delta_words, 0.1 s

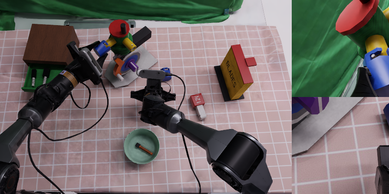R 36 843 361, 5 81 58, 100 -1 -7, 13. L -133 700 434, 53 24 81, 47 71 -52, 35. Camera 912, 1 93 37, 100 -1 0

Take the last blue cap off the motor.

R left 7 up 41 away 10 ccw 12 close 13 L close 35
